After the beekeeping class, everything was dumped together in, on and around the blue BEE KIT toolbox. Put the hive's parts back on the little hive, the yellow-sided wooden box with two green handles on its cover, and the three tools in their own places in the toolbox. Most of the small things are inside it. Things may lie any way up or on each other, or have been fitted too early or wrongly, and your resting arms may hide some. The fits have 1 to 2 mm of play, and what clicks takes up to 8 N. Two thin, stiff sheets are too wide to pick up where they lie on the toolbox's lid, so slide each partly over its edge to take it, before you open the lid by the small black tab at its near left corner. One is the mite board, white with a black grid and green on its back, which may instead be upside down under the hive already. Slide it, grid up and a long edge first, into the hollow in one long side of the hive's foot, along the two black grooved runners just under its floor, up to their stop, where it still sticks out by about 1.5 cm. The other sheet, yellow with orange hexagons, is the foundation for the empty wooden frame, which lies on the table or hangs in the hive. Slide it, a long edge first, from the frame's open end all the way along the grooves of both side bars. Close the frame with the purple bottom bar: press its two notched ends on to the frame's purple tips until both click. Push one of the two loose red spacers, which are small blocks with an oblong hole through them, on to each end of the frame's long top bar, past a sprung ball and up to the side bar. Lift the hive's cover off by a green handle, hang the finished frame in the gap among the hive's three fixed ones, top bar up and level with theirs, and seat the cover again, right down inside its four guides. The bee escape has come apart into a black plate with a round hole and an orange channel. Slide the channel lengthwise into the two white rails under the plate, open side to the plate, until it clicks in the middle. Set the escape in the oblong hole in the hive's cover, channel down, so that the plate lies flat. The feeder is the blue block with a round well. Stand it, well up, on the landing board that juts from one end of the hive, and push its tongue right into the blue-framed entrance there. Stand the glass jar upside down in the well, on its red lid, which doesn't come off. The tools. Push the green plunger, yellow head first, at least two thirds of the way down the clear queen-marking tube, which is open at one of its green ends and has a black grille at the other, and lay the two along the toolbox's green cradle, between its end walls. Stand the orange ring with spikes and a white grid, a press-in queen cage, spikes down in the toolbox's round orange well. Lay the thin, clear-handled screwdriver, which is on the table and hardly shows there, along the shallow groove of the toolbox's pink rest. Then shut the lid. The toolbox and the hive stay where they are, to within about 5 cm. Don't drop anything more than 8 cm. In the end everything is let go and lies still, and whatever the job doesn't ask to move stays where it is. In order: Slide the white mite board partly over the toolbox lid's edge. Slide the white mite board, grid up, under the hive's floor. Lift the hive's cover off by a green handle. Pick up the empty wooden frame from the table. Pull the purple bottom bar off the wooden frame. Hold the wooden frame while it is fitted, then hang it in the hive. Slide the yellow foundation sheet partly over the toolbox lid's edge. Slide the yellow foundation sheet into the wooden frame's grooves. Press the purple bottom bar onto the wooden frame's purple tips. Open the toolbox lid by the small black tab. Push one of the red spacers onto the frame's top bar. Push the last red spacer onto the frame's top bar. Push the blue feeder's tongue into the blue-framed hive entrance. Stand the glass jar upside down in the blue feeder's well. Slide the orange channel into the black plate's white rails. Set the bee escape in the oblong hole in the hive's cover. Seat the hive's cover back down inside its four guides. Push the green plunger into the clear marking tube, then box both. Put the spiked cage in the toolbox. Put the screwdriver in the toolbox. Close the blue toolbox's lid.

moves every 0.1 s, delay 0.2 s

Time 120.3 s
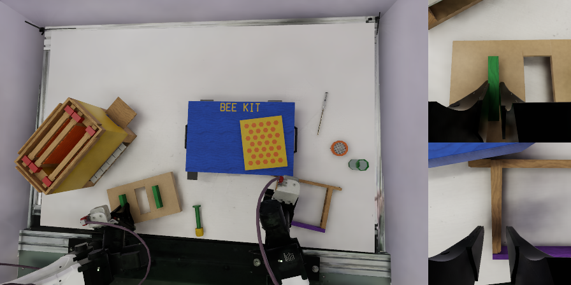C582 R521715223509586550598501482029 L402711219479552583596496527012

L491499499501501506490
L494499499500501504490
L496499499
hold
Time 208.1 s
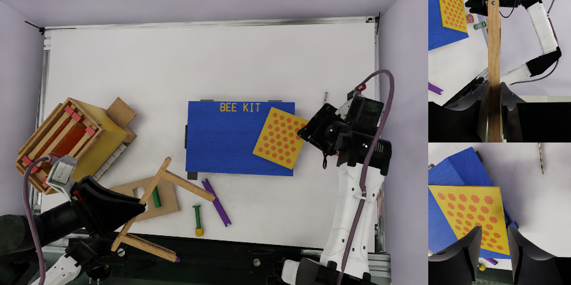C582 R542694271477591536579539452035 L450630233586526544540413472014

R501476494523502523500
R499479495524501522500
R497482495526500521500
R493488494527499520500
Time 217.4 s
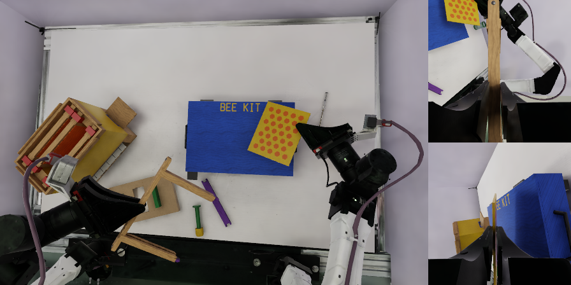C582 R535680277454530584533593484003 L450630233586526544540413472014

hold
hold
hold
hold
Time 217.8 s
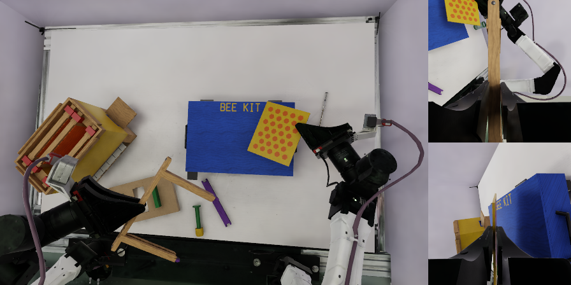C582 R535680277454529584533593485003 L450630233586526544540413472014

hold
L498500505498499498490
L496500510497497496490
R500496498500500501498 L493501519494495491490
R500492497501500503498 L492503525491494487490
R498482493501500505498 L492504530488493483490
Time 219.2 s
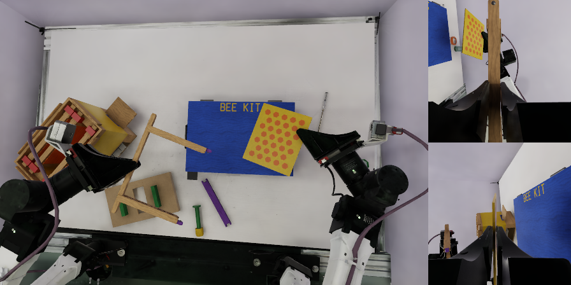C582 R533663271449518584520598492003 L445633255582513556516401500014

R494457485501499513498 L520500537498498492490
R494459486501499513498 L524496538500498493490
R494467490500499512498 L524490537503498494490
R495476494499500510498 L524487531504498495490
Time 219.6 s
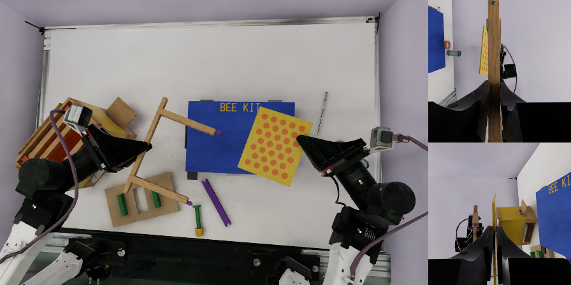C582 R530650267446509584509599495003 L450639265581513557510401508014

R496483497498500508498 L521487526504498496490
R497489500498501506498 L518488521504498496490
R498491501499501505498 L515489517503499497490
R498492501499502504498 L512490514503499497490
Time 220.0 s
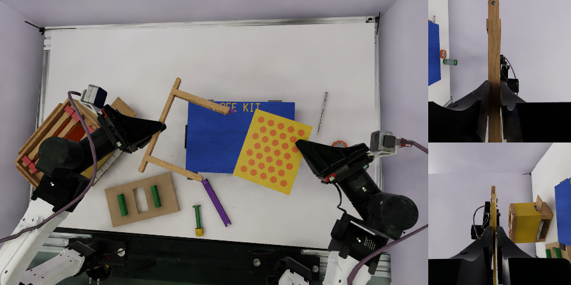C582 R529642264445503583501600496003 L457639275581511557507401508014

R498494501500502503498 L510490511503499497490
R496496502 L507490506503499497490
R493498504 L505490503502499498490
R492500506 L504489501502499498490
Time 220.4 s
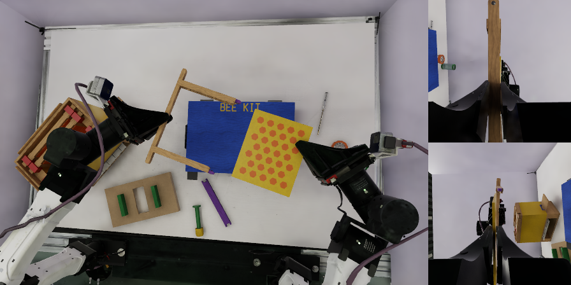C582 R528640263445502583498600497003 L460640279581510558507400507014

R492502507498502501498 L504489501502499498490
R494502508498503501498 L504490501
R497502507498504501498 L504490500
R499502507498504501498 L503491500
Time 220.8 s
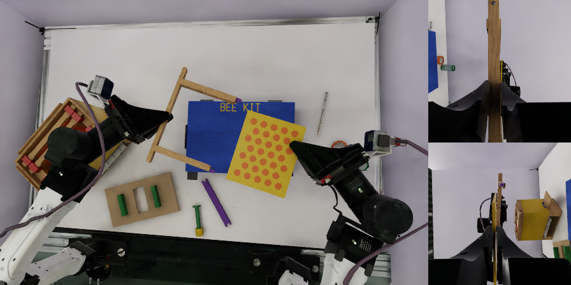C582 R525639263442501582498600497003 L460639279581509558506400507014

R502502506498504501498 L502495501
R502503506498504501498 L500498501
R502503506498504501498
R502503506498504501498
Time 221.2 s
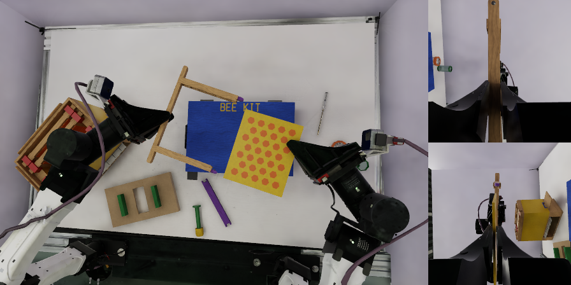C582 R524638264443501582498600498003 L461637279581507559505400506014

R502503505498503501498
R502503503498502501498
R501503502
R500502501
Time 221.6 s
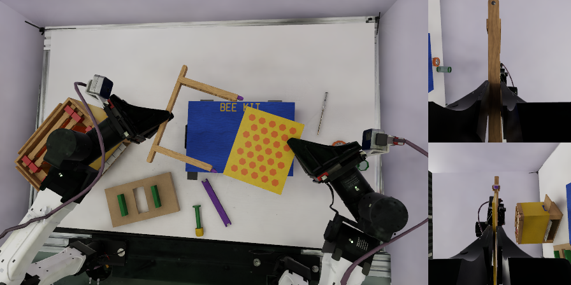C582 R524639265445501583498600497003 L461637279581507559505400506014

hold
hold
hold
hold
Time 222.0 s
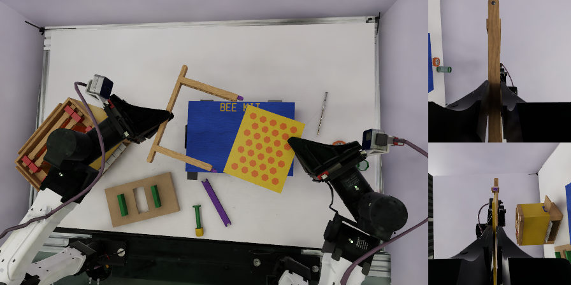C582 R524639265446502584497600496003 L461637279581507559505400506014

hold
R498500501
R497499502
R496499503
R496499504499500501498
R497499505
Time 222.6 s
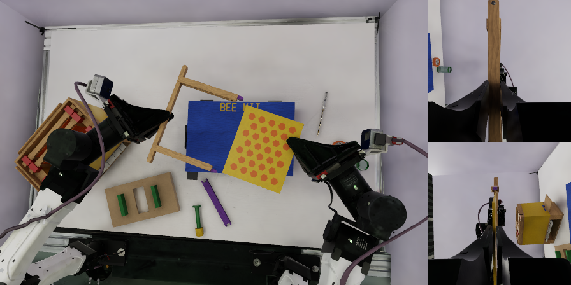C582 R524639265445502583497600496003 L461637279581507559505400506014

R497500505
R496500505
R496501506
R496501506
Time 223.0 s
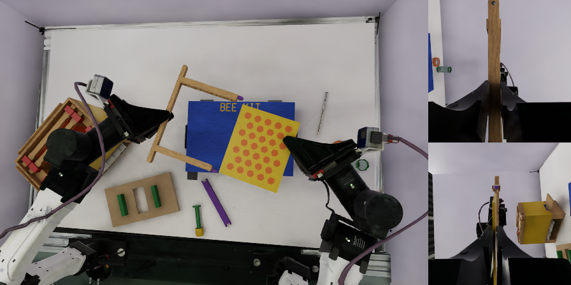C582 R522638266444502583496600496003 L461637279581507559505400506014

R496500506
R496500505
R497500504 L502501499
R498501503 L503501498
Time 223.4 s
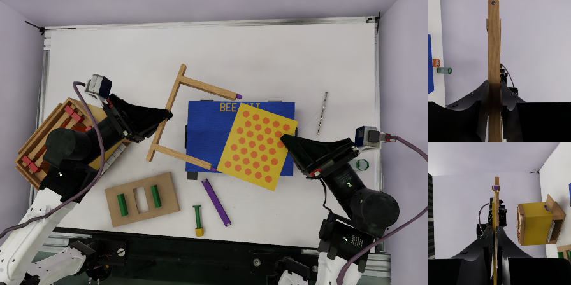C582 R521638267445502584496600495003 L460637280580507560505400506014

R498501503 L503501498
R498501503 L503501498
R498500503 L503501498
R498500503 L503501498
R498500502 L503501498
L503501498
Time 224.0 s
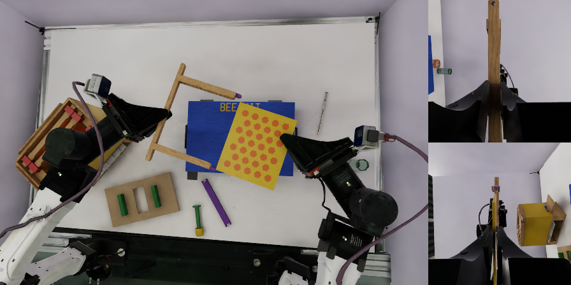C582 R521639267445502584496600495003 L460637280580507560505400506014

L502501498
L502500498
hold
hold
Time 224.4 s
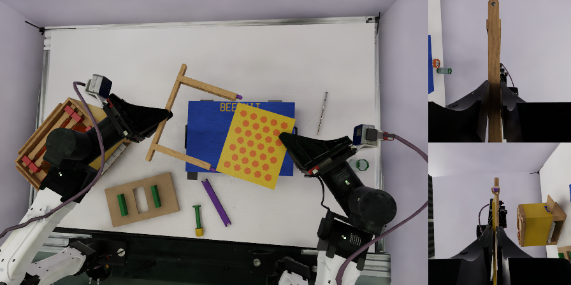C582 R520639267445502584496600495003 L460637280580507560504400506014

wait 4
R500500500500501500498
R500500500500503500498
R500500499500505499498
R499500498499508499498
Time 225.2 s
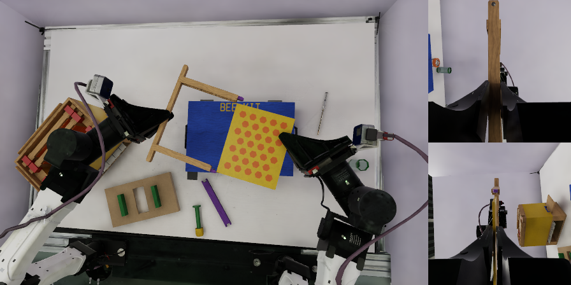C582 R520639268445502584496600495003 L461637280580507559504400506014

R500500497499507499498
R501500496500506500498
R502502497499503500498
R502504498
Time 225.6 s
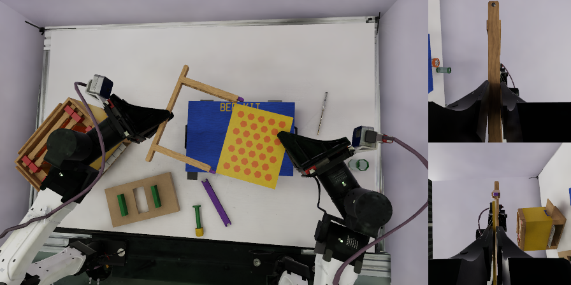C582 R519638268449503586497600495003 L461637280580507559504400506014

R502505498
R502505498
R502504498
R501504498
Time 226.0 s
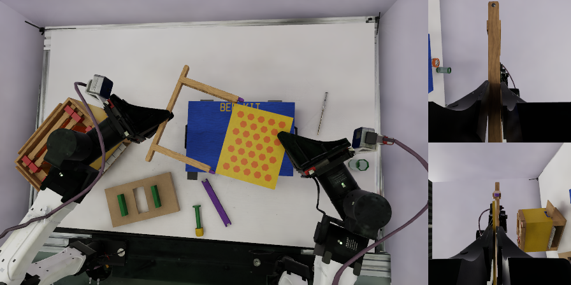C582 R519638268450503586497600495003 L461637280580507559504400505014

R501503498
R501503499
R501502500
hold
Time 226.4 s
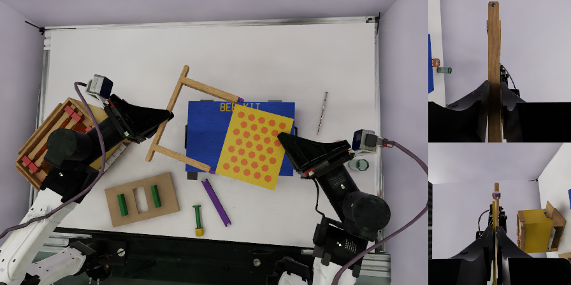C582 R520638267451503587497600495003 L461637280580507559505400505014

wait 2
R501501499500502500498
R501501498500505500498
R502501497500508500498
R502500497501510500498
R501499499501508500498
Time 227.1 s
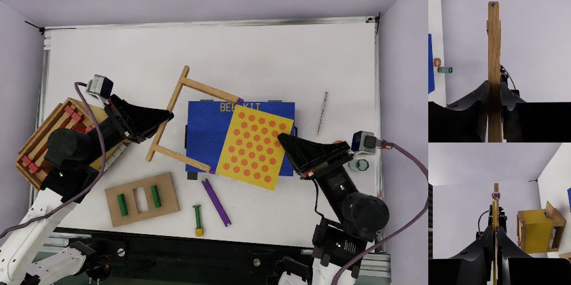C582 R520639267453504588496600494003 L461637280580508559505400506014

R500500501500505500498
R499500503 L502498499
R499500503 L502499498
R499500503 L502498499
